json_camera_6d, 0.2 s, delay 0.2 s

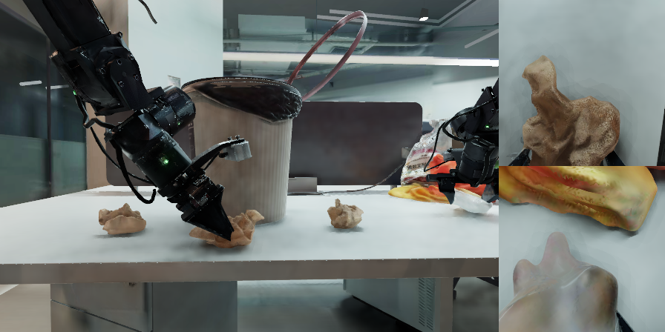R 516 84 632, 30 73 61, 89 0 -45, 55. L -36 90 381, 62 75 24, 34 2 -94, 42. Camera 122, 0 -100 -2
{"right": {"position": [0.516, 0.084, 0.632], "rotation": [0.331, -0.680, 0.655, 0.894, 0.004, -0.448], "gripper": 0.055}, "left": {"position": [-0.036, 0.090, 0.381], "rotation": [0.708, -0.662, 0.246, 0.345, 0.021, -0.938], "gripper": 0.042}}

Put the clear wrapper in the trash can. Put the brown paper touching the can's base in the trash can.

{"right": {"position": [0.511, 0.093, 0.631], "rotation": [0.339, -0.660, 0.670, 0.899, 0.018, -0.438], "gripper": 0.015}, "left": {"position": [-0.038, 0.088, 0.386], "rotation": [0.709, -0.662, 0.242, 0.357, 0.042, -0.933], "gripper": 0.000}}
